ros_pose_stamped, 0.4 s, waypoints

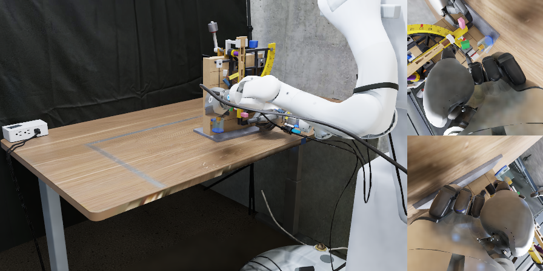R 443 49 60, 46 71 -53, -84 54 0, 29, tips -81 -143 223, -78 -180 224, -38 -138 130, -17 -140 127, 0 -149 119. L 419 144 161, 24 -87 -43, 82 42 -39, 34, tips -57 149 219, -58 194 221, -22 149 125, -2 151 121, 15 158 110. Camera -520 1135 496, 69 -64 -32, -68 -73 0
right_pose: {position: {x: 0.4431, y: 0.0485, z: 0.0596}, orientation: {x: -0.420, y: 0.769, z: 0.231, w: 0.424}}
right_gripper: {position: 0.0295}
right_thumb: {thumb_x: -0.0808, thumb_y: -0.1435, thumb_z: 0.2232}
right_index: {index_x: -0.0777, index_y: -0.1805, index_z: 0.2240}
right_middle: {middle_x: -0.0384, middle_y: -0.1375, middle_z: 0.1299}
right_ring: {ring_x: -0.0169, ring_y: -0.1397, ring_z: 0.1273}
right_little: {little_x: 0.0000, little_y: -0.1490, little_z: 0.1185}
left_pose: {position: {x: 0.4192, y: 0.1440, z: 0.1612}, orientation: {x: 0.352, y: 0.770, z: -0.407, w: 0.342}}
left_gripper: {position: 0.0338}
left_thumb: {thumb_x: -0.0569, thumb_y: 0.1489, thumb_z: 0.2192}
left_index: {index_x: -0.0577, index_y: 0.1941, index_z: 0.2206}
left_middle: {middle_x: -0.0222, middle_y: 0.1487, middle_z: 0.1252}
left_ring: {ring_x: -0.0018, ring_y: 0.1508, ring_z: 0.1215}
left_little: {little_x: 0.0149, little_y: 0.1583, little_z: 0.1105}

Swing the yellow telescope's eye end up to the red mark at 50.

right_pose: {position: {x: 0.4457, y: 0.0517, z: 0.0608}, orientation: {x: -0.422, y: 0.768, z: 0.232, w: 0.423}}
right_gripper: {position: 0.0193}
right_thumb: {thumb_x: -0.0794, thumb_y: -0.1458, thumb_z: 0.2226}
right_index: {index_x: -0.0770, index_y: -0.1787, index_z: 0.2236}
left_pose: {position: {x: 0.4193, y: 0.1440, z: 0.1613}, orientation: {x: 0.352, y: 0.770, z: -0.407, w: 0.342}}
left_gripper: {position: 0.0330}
left_index: {index_x: -0.0577, index_y: 0.1942, index_z: 0.2206}
left_little: {little_x: 0.0149, little_y: 0.1584, little_z: 0.1104}
